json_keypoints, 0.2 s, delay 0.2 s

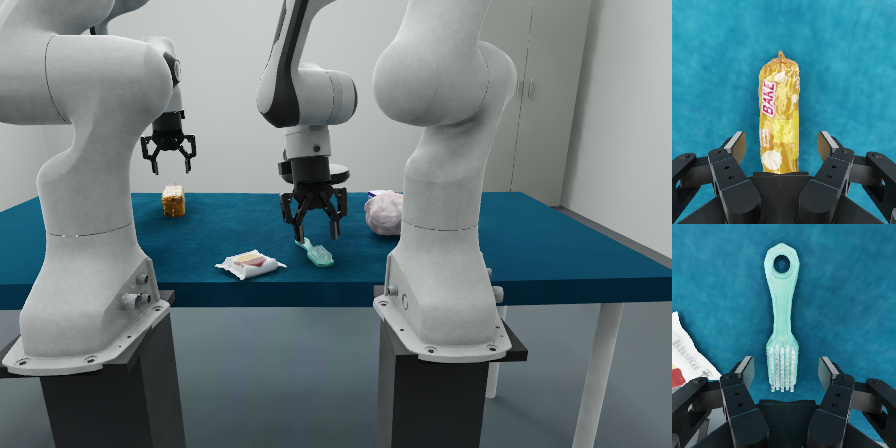R 233 -73 45, -23 -9 -97, 34 -94 0, 62. L 608 318 112, 0 -1 -100, 23 -97 1, 70. Camera -626 -64 339, 95 -5 -30, -5 -100 0
{"right": {"points": [261.3, -62.0, 161.2, 219.2, -33.9, 44.9, 247.4, -111.3, 45.2]}, "left": {"points": [608.6, 318.7, 231.7, 618.7, 274.3, 111.9, 597.9, 361.7, 111.4]}}

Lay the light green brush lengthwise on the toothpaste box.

{"right": {"points": [260.0, -60.3, 144.0, 225.5, -50.2, 27.5, 240.0, -90.2, 27.5]}, "left": {"points": [608.6, 318.6, 231.7, 618.7, 274.3, 111.9, 597.8, 361.7, 111.5]}}
